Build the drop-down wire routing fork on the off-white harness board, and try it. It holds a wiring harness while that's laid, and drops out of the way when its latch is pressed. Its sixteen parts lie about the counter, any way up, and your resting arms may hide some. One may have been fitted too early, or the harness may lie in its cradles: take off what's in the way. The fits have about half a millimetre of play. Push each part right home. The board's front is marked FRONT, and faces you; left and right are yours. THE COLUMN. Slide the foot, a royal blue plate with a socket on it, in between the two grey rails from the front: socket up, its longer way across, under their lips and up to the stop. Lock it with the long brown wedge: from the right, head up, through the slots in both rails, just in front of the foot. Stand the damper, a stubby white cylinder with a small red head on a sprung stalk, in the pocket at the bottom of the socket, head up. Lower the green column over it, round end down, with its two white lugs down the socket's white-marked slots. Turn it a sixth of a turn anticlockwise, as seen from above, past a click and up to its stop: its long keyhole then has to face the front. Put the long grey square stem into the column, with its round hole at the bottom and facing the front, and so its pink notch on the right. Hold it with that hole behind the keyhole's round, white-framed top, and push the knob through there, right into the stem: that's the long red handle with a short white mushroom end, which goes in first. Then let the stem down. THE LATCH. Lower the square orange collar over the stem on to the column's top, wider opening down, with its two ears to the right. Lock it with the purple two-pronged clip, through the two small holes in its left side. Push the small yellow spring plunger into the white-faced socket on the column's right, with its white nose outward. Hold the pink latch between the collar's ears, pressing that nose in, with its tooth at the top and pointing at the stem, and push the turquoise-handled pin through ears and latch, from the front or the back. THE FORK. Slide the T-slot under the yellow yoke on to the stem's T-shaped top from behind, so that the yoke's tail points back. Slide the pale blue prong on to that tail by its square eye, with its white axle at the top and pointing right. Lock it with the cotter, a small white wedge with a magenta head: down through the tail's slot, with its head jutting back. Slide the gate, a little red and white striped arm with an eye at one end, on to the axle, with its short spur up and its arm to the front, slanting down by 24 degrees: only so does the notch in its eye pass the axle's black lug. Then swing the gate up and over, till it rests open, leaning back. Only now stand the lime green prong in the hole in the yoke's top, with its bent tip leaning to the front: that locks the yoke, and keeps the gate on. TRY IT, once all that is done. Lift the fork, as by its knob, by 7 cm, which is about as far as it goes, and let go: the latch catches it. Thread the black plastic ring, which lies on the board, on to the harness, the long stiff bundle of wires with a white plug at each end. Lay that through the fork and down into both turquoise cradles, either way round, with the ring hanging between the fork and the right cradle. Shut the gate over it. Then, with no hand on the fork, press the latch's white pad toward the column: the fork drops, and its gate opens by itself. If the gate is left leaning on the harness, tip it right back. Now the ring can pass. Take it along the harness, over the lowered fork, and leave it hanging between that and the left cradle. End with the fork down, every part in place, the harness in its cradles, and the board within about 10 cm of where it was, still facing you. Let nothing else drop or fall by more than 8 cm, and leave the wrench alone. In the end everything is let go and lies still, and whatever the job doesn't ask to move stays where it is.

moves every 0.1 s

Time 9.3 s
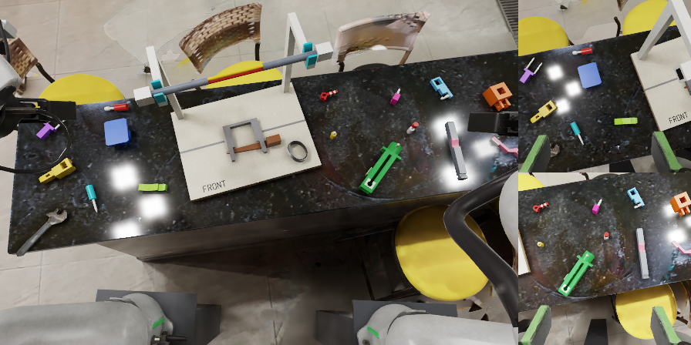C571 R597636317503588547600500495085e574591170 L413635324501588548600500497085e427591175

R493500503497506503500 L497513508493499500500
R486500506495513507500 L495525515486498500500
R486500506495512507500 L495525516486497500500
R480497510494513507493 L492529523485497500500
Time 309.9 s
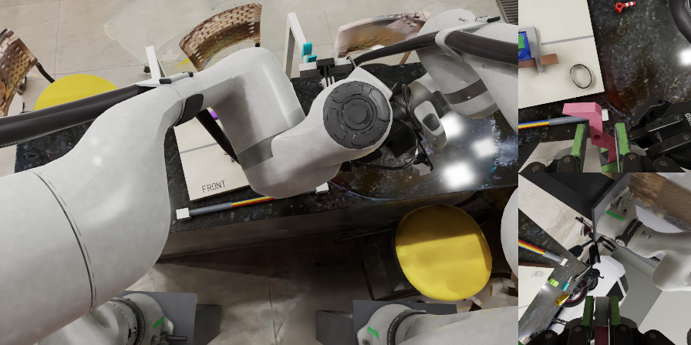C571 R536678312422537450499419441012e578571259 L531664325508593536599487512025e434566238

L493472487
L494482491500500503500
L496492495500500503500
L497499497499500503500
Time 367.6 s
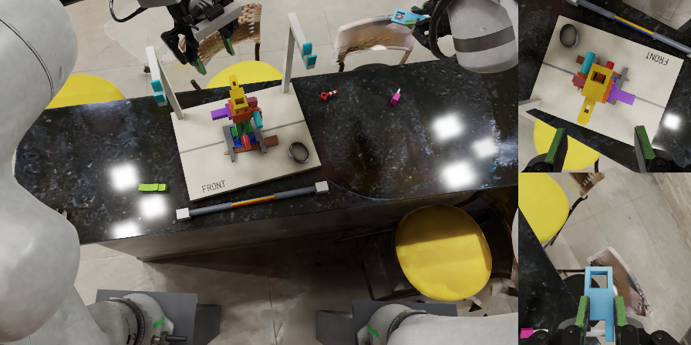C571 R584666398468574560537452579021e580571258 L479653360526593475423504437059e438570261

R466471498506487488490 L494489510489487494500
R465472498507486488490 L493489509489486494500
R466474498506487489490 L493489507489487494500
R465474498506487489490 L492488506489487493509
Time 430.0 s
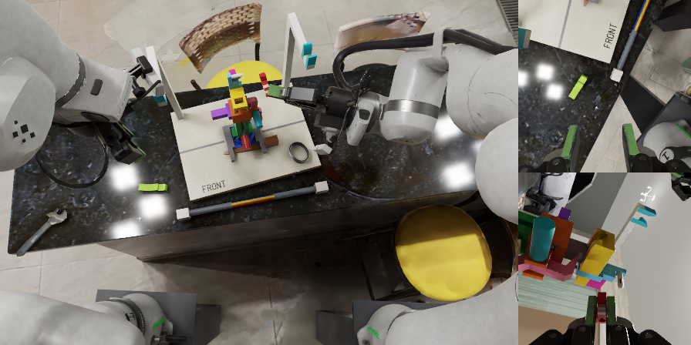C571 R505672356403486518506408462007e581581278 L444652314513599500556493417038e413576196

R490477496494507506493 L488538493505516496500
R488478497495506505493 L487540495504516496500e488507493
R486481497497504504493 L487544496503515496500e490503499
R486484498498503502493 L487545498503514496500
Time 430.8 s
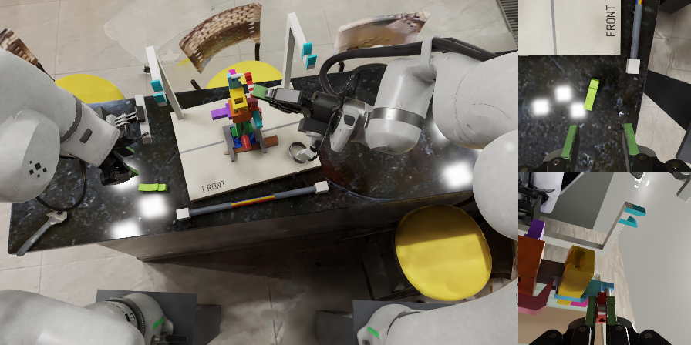C571 R497668353404482522510406467007e578580275 L435674315518598504528499404038e409576198

R501491503500503499493 L490546504500511497500
R502492504500503499493 L489550504500512497500
R502492504500503499493 L489552504500513497500
R501493502 L489549503499512497500
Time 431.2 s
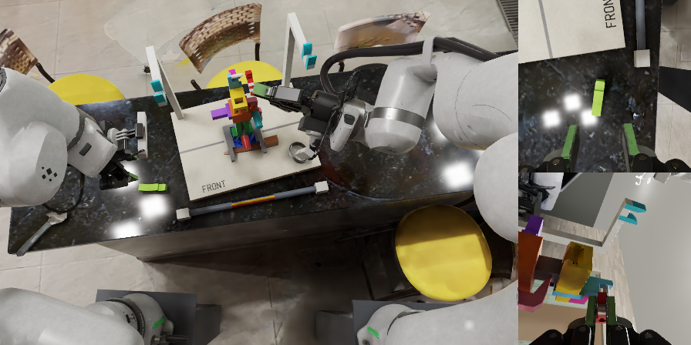C571 R497667354405482524510406467007e578579274 L431688316521598504514501401038e408573207

R501494501 L490550503499512497500
R501497500 L490550504499511498500
L491550503498511498500
L493540502498507498500
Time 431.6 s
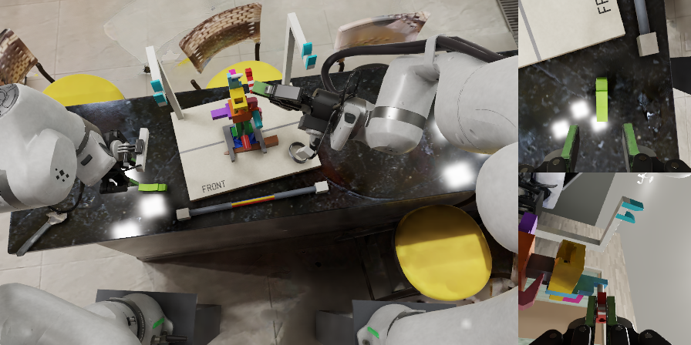C571 R497665354405483525508406467007e578578272 L428701318523597502500502400038e407569220

R501502501 L496536501498503498500
R500502501 L497531502
L498528502
L499525501498498499500
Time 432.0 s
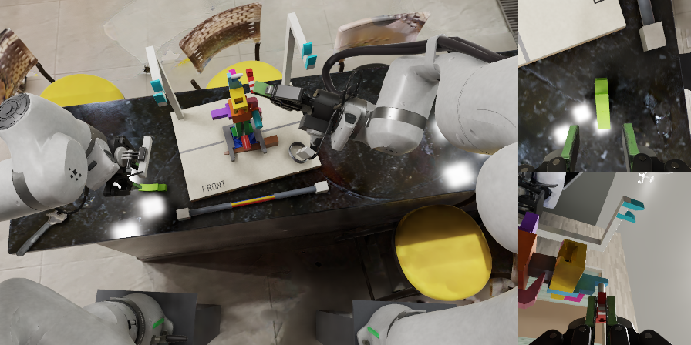C571 R497666354405483525508406467007e578578272 L428709318524597501497502400038e409567231

L498522500497498500500
L498518500498497500500
L498516501498497500500
L498514501498497499500
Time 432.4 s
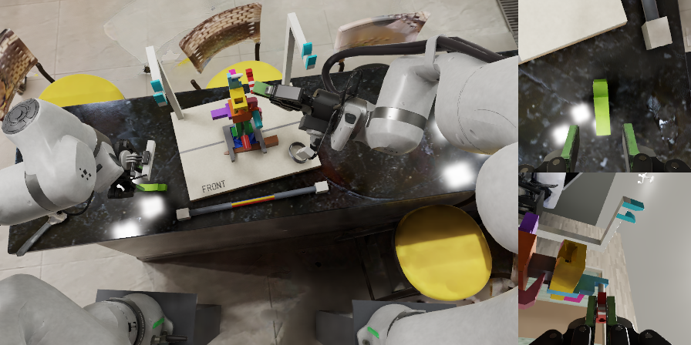C571 R497666353405483525508406467007e577578272 L428714318523597500496501400038e411567238

L498513501498497499500
L498513501498497499500
L498510501498497500500
L498508500498497500500
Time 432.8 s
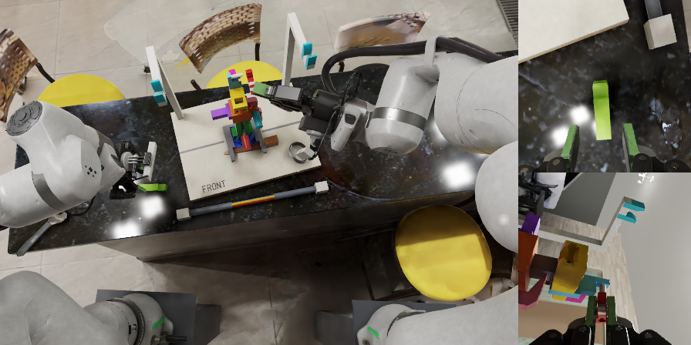C571 R497666353405483525508406467007e578578273 L428716319524597500496501400038e413567242

L498505500499497500500
L498504500499497499500
R500499501 L498503500499497499500
R500499501 L499502499499496499500
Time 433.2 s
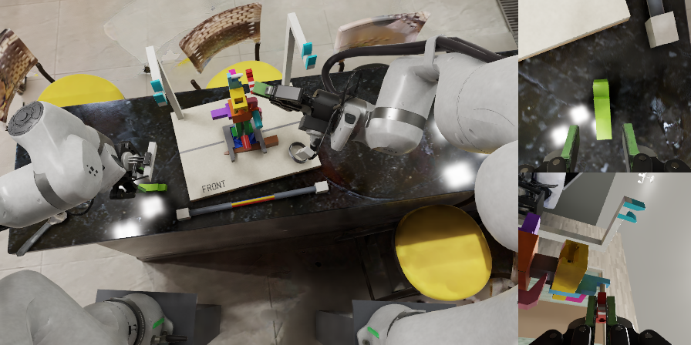C571 R497666354405483525508406467007e578578273 L427717319524597500497501400038e413567243

L499502499499497499500
hold
hold
hold
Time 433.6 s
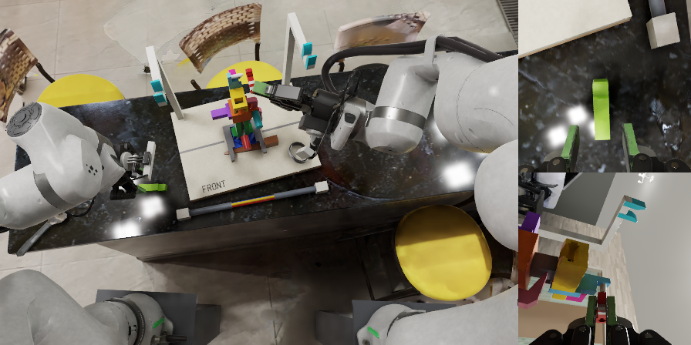C571 R497666354405483525508406467007e578578273 L427717318524597500499500400038e413567244

hold
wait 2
R500499499501501500493 L502511500
R499499498501502500493 L505521500
R499499498 L503521499
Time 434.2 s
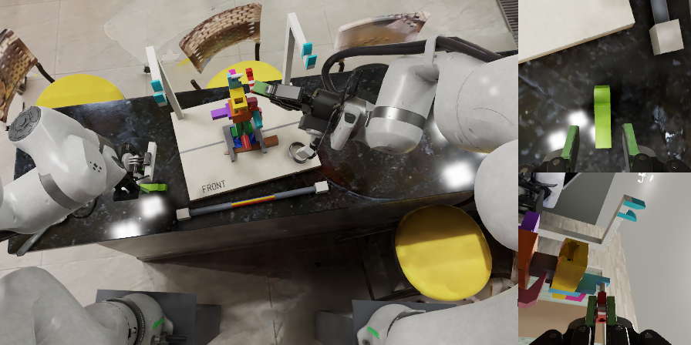C571 R497666354405482525509406467007e578578273 L429720318527596501500501400038e416567247

R499500497 L501524499499502504500
R499500496 L499523501499502504500
R499500496 L499520502499501503500
R498500496 L498519501499501503500
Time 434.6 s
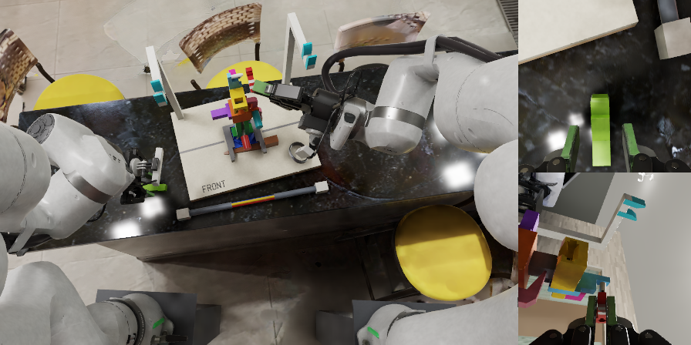C571 R497666354405482526509406467007e577578273 L430726318526597501500501400038e426568256

R498500496 L498517501499502503500
R498500496 L501512500
R498500496 L503508499
R499499497 L505504498
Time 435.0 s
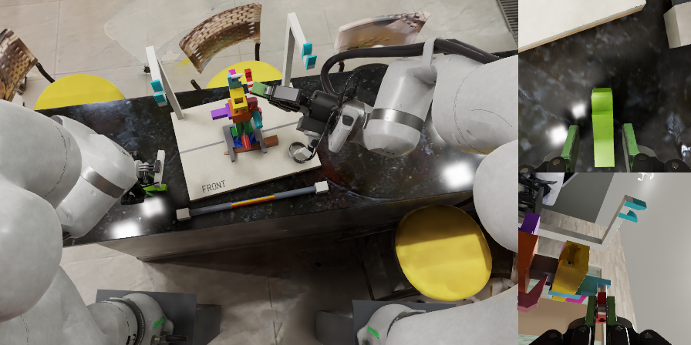C571 R496666354405482526508406466007e577578273 L428729319522598501499501400038e434570261

R499499498 L506502498
R499498499 L507501497498500497500
R499498499 L508501497498500497500
R499498499 L506501497
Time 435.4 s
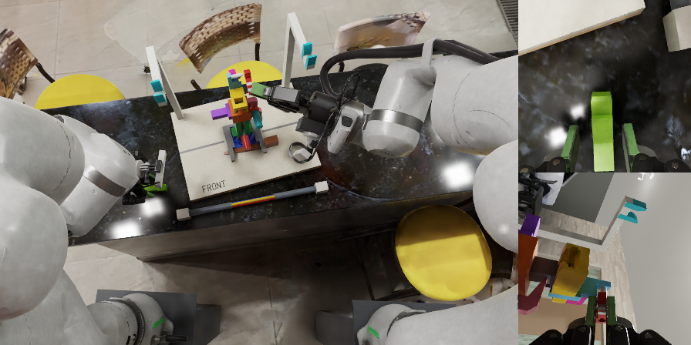C571 R496666353405482526508406466007e577578273 L429729319523597500499500400038e434570261

R499498499 L503500498
R499498499
hold
R499500500
